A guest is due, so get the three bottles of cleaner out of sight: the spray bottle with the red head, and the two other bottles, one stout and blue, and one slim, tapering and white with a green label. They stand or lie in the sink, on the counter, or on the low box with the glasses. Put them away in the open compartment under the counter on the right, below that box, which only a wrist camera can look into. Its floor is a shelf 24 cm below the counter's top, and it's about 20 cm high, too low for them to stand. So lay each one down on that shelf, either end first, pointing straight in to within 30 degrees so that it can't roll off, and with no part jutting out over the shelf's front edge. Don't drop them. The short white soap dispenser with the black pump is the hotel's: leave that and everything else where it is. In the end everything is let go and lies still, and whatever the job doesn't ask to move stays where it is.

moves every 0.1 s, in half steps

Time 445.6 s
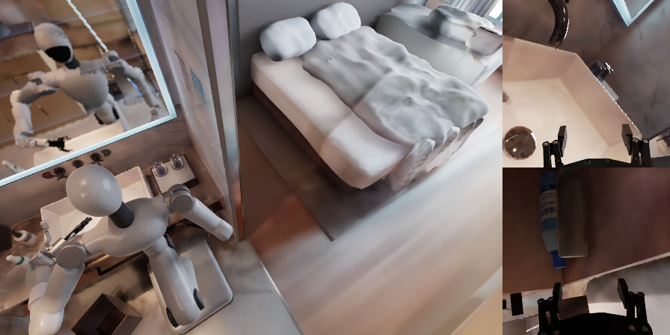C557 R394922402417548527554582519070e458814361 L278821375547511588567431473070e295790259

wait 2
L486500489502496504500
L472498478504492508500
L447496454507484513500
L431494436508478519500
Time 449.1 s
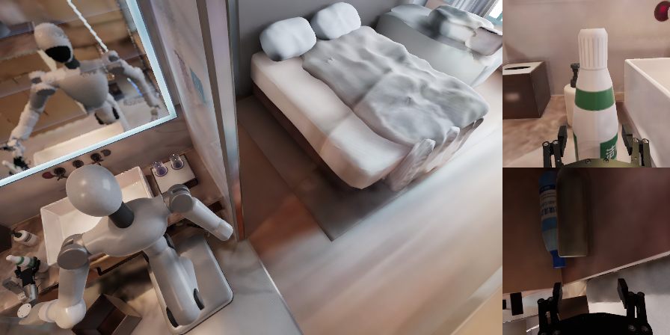C557 R394922402417548527554582519070e458814361 L202843322448499585585501552070e303804267

L499500504500500500460
L503500502500502500460
L502500501500502500460
L502502501500500497460
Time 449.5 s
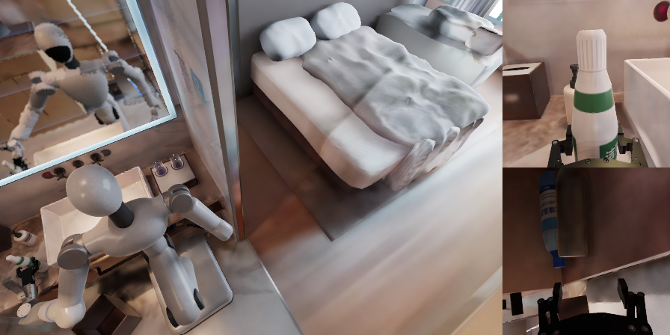C557 R394922402417548527554582519070e458814361 L201843323448499586586501552051e303804267

L500502500501500498460
hold
hold
hold
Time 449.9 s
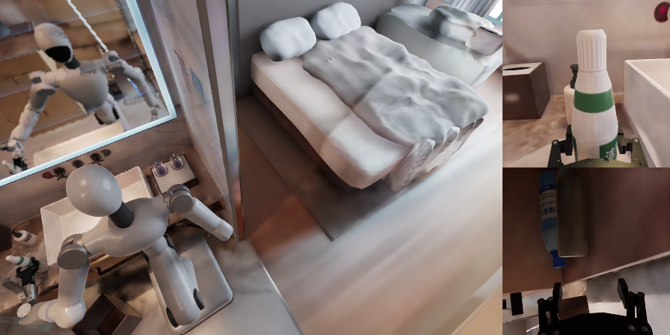C557 R394922402417548527554582519070e458813360 L201843323448499586586501552051e303804267

hold
R501490488499502504500 L500486500
R501480476501502508500 L498470499
R504460455502502514500 L500432503
R504442442502504520500 L498404509502502504490
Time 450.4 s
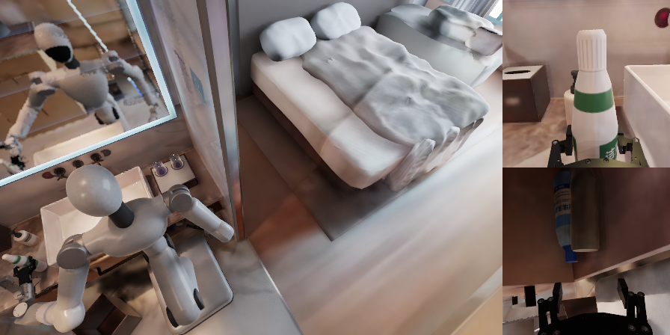C557 R395916397414541530547586520070e460811357 L202836323448500586586500552051e305801263

R504420440506500522500 L509382527505510506490
R501404443508494522500 L515374539508512506490
R499392456512490520500 L524372554509516505490
R499390466515488519500 L531376562509518505490
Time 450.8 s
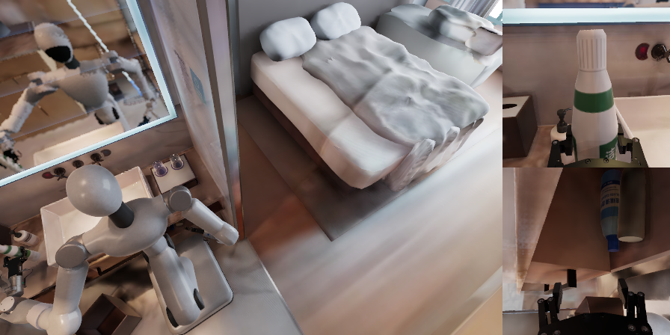C557 R394896388407524528532590528070e467802350 L205813332456495590590498544051e308794257

R490386477515484519500 L542386573510520503490e505490491
R487388485516482518500 L551396581510522500490e502496497
R479388494518482519500 L568422588511524496490
R476390499519482518500 L580442593512526491490
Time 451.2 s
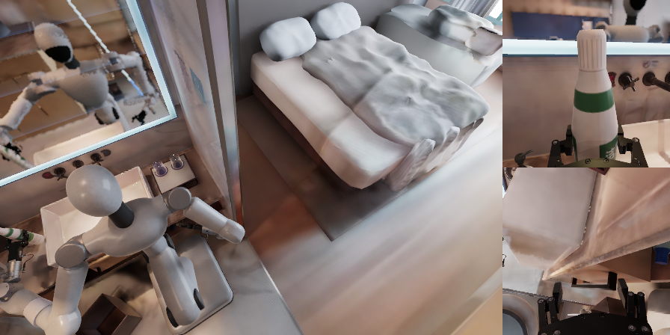C557 R390872386402508519516589543070e475794350 L217796349471490595596493528051e308793256

R466392514522482517500 L592470597508526486490
R459396526522482517500 L595484596507526485490
R451404540523482516500 L600496593506526482490
R444410545525482514500 L601502591506526482490e499520514
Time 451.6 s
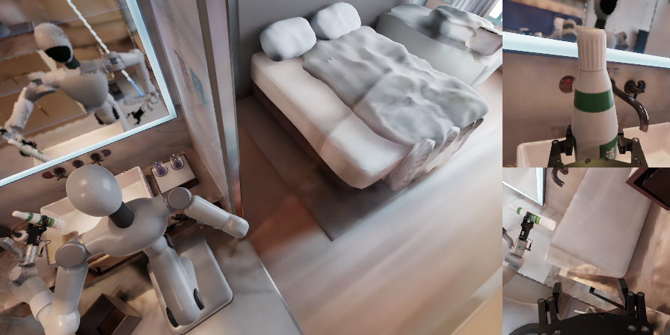C557 R381852392400495507500582557070e479790356 L236795368487490599597480511051e308793256

R438414553526482512500 L605506589505526481490e499524517
R436414556527484514500 L603506585505524481490
R432418558529484512500 L606508582503522480490
R427420558528484509500e491526564 L607510581502522478490
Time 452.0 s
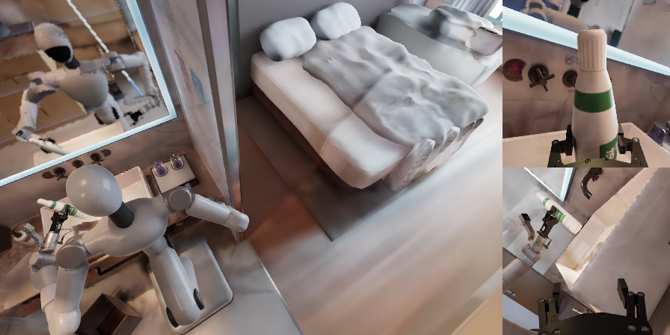C557 R368836403401487494487570570070e479793365 L257799385501490599594465495051e307797259

R421422553527486508500e486530567 L612508577500524480490
R417426545528486506500 L612506574500524480490
R411434537526484505500 L614504571499522479490e497532530
R406440533525486504500 L614504568499522479490e500536536
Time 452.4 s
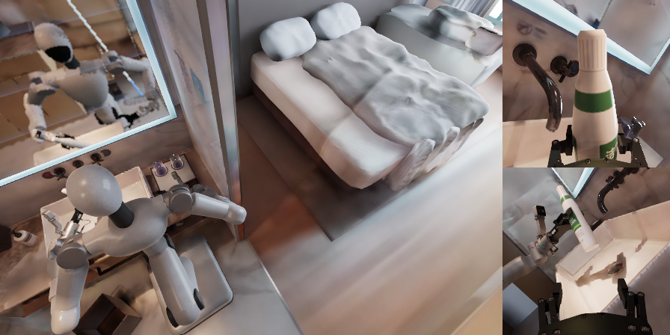C557 R352823411403486482477557579070e474800378 L280803400516492598585451482051e304802264

R405450525524488501500 L613502563499522479490
R404454519523488500500 L615502561498522480490
R416462513517490501500 L601498553498518483490
R429468513514492501500 L587496545498516486490
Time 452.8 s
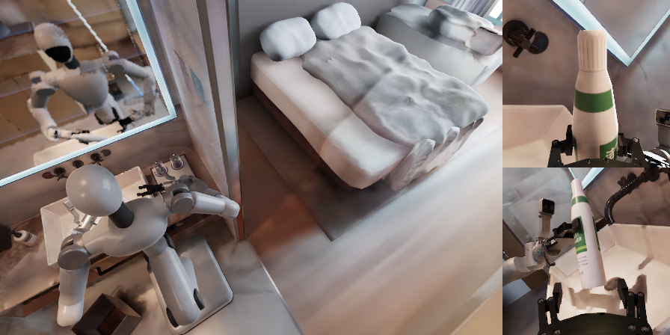C557 R335816414404490473472547584070e465807388 L301806411528493596575439474051e304808271

R448482508511494499500 L564494532499512489490
R462484506510496500500 L546490523501508493490
R480492502 L521488512
R492498501 L508488503e511508506
